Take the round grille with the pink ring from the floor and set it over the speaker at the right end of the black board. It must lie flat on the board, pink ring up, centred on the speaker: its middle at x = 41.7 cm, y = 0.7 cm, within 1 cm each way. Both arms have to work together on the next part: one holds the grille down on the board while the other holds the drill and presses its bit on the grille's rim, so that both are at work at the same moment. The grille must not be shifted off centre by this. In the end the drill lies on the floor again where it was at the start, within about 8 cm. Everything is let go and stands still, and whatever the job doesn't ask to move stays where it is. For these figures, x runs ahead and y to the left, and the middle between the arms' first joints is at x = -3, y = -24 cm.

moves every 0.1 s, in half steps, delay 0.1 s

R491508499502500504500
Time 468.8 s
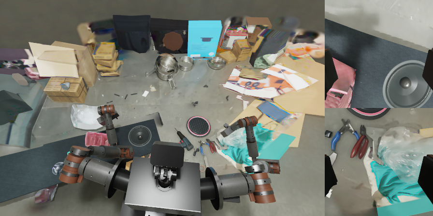C555 R630799403504596529582480553072e658775328 L404798427501595531582482555072e427782353

R478514498506498506500
R475518494504498505500
R474518496504500505500
R474518496506500506500
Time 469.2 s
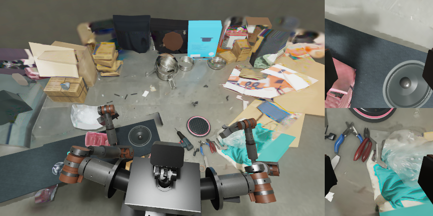C555 R627802402501595531582482554072e657777325 L404798427501595531582482555072e427782353

R474518496505498508500e500510477
R477518495505498508500e502508478
R482514495
R480516494502500504500
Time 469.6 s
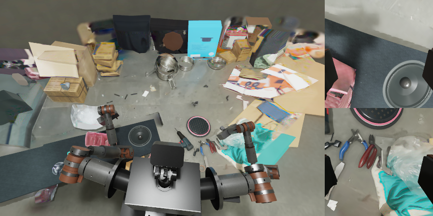C555 R623806402496594535583483554072e656780320 L404798427501595531582482555072e427782353

R478516498506500506500
R474518496506498506500
R474518496505498508500
R475518494505500508500e499506478
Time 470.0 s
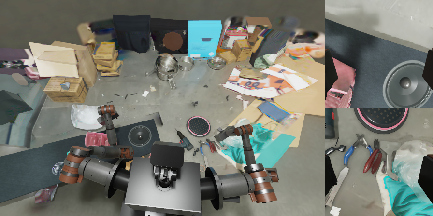C555 R617810401491592539583485553072e655783314 L404798427501595531582482555072e427782353

R475518494504500505500e499506478
R477518495504498505500
R481512497504498505500
R480514494504498505500
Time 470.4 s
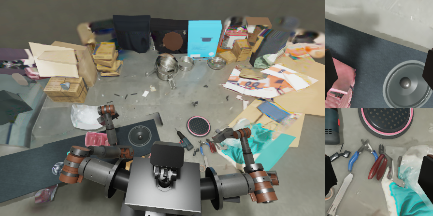C555 R614813401488590542584487553072e654784310 L404798427501595531582482555072e427782353

R476516497506498506500
R475518494503500507500
R475518494503500507500
R474518496506498506500e498504477
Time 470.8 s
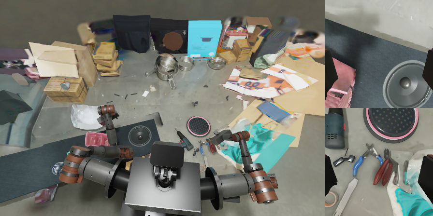C555 R610816400484588545584488553072e652786305 L404798427501595531582482555072e427782353

R474518496506498506500e499504476
R475518494504498505500
R482512495504500505500
R479512496504500505500
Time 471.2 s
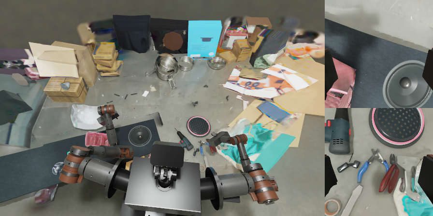C555 R605820400480585548584490553072e651787300 L404798427501595531582482555072e427782353

R476516497504498505500
R474518496505498508500
R475518494505500508500
R475518494504500505500
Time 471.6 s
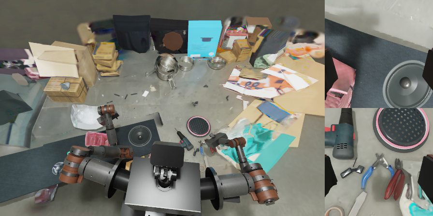C555 R601823399476582551584491553072e649788295 L404798427501595531582482555072e427782353

R474516496504498505500
R474516496505498508500e496502481
R480512494504498505500e499500483
R480514494504498505500
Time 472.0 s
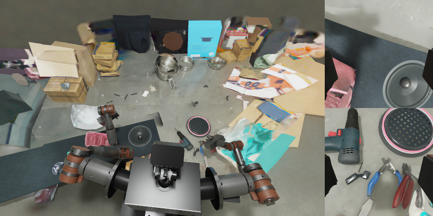C555 R596827398472580554584493554072e647789291 L404798427501595531582482555072e427782353

R476516497506500506500
R475518494504500505500
R474516496503498507500
R474516496505498508500
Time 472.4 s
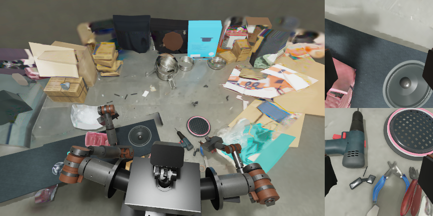C555 R592830398469576556584495554072e645790286 L404798427501595531582482555072e427782353

R476516497506500506500
R475516494504500505500
R479512496504498505500
R481510497504498505500
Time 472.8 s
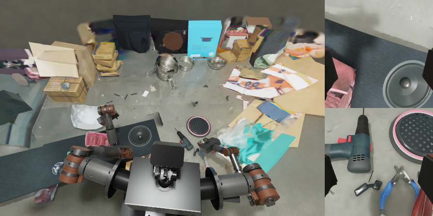C555 R588834397465573559584496554072e642791283 L404798427501595531582482555072e427782353

R481510497504500505500
R482510498
R483510497502498504500
R484506499504498505500
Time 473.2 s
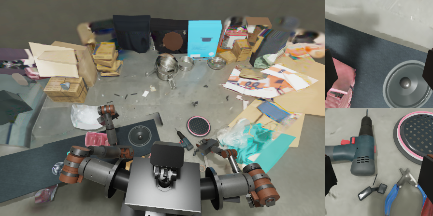C555 R585837397463570561584497554072e641791280 L404798427501595531582482555072e427782353

R485506498
R487504499502500504500
R487504499
R488506497
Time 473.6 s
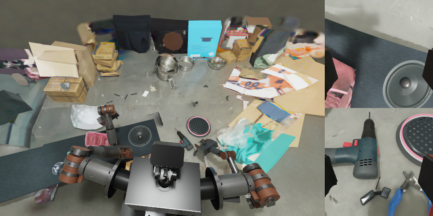C555 R583838396461568562584498554072e640791279 L404798427501595531582482555072e427782353

R488502500502498501500
R490502501503498502500
R491502499
R489502498
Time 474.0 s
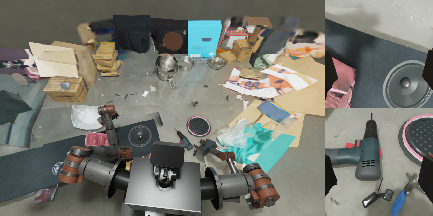C555 R581839396460567562584498555072e640791279 L404798427501595531582482555072e427782353

R490502501501500503500
R493500500
R493500500
R491500499502500501500
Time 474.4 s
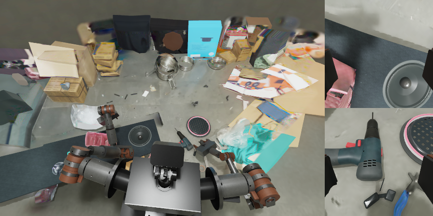C555 R580840396460567562584499555072e640791278 L404798427501595531582482555072e427782353

R491500499
R491500499502498501500
R492500502
R493500500501500503500
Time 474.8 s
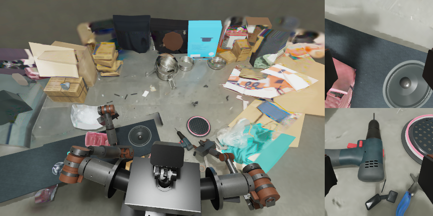C555 R579841395459566563583499555072e639791278 L404798427501595531582482555072e427782353

R493500500
R493502500502500501500
R490500501
R491498499
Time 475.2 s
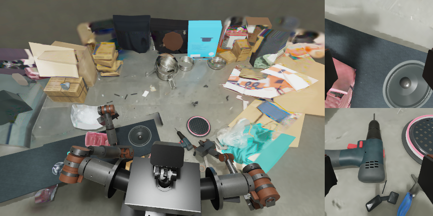C555 R579842395459565563584500555072e639791277 L404798427501595531582482555072e427782353

R494498501
R494498501
R494496501
R494496501
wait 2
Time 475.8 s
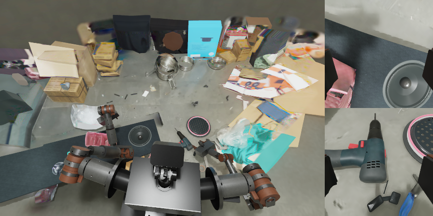C555 R578842395458565563584500555072e639791277 L404798427501595531582482555072e427782353

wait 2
R499512502502498501500
R495524504
R493526503
R493524503
R493526503
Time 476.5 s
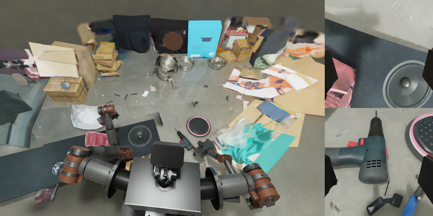C555 R577846396458565564583500556072e639791278 L404798427501595531582482555072e427782353

R492526505
R493522503502500501500
R493522503
R493526503
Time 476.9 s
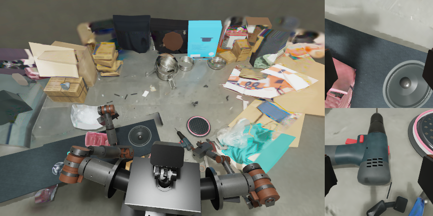C555 R576852397457564564583500556072e638791280 L404798427501595531582482555072e427782353

R492526505
R492526505
R492524505
R494526506502500501500
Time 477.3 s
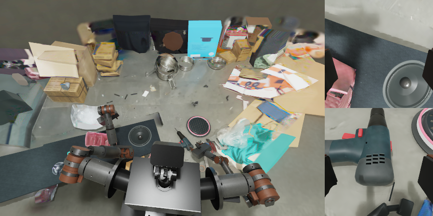C555 R574858398457564564583500556072e638792283 L404798427501595531582482555072e427782353

R495518504
R494518501
R494524506
R492526505
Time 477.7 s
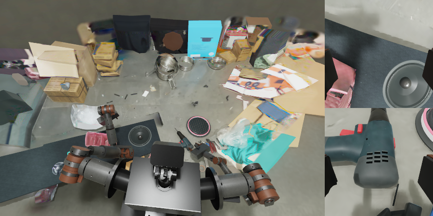C555 R573862398457563565583500556072e638792285 L404798427501595531582482555072e427782353

R492526505
R494526506502500501500
R494518506
R495516504
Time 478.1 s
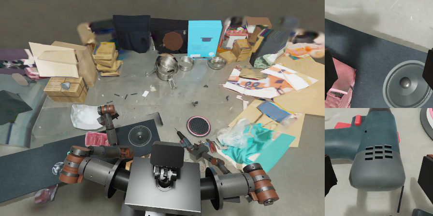C555 R572868399457562565583500555072e638792289 L404798427501595531582482555072e427782353

R494518506
R494518506
R495516504
R495514504
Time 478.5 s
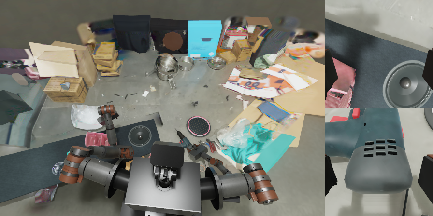C555 R571871400457562565583500555072e639791294 L404798427501595531582482555072e427782353

R495512504
R497510505
R498510503e521488534
R498506503e520488532
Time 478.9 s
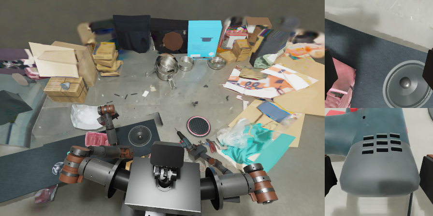C555 R570874401457562565583500555072e641790299 L404798427501595531582482555072e427782353

R500504504
R498506503
R498506503
R498506503
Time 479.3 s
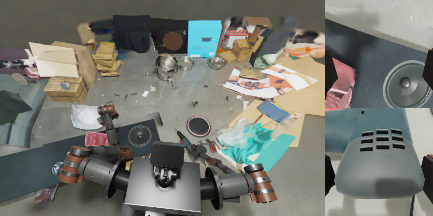C555 R570876402457562565583499556072e644788304 L404798427501595531582482555072e427782353

R496506502e517484541
R498504503e517482544
R501504506e514484542
R502502508e510486537
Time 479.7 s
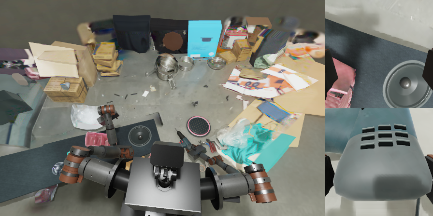C555 R569877402457562565584501555072e646786309 L404798427501595531582482555072e427782353

R504502509e504488531
R500502507
R500502504
R499504502
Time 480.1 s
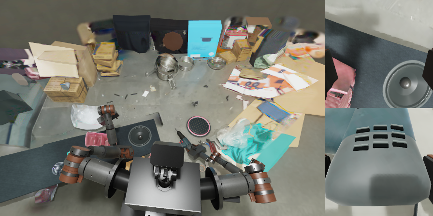C555 R569878403457562565583500555072e647785314 L404798427501595531582482555072e427782353

R498504503e499494521
R499504502e500492523
R498500503
R498502503
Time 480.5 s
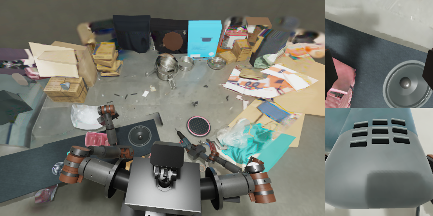C555 R569879403457562565583500555072e647784316 L404798427501595531582482555072e427782353

hold
hold
hold
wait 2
R500500500502500501460
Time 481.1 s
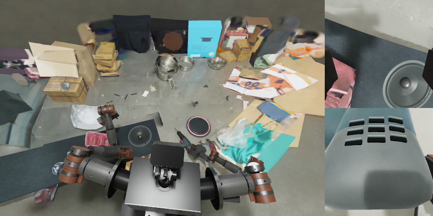C555 R569879403457562565583499555072e647784317 L404798427501595531582482555072e427782353

R500502500500500500460
R498502499500500500460
R499498502502500501460
R500500500500500500460
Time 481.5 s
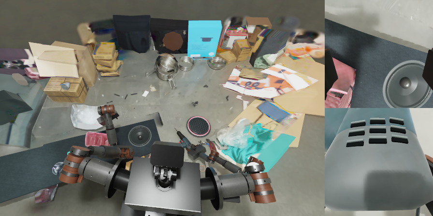C555 R569879403457562566583500555063e647784317 L404798427501595531582482555072e427782353

hold
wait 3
R500488500495500497490
R501478498490500494490
R501472503490500494490
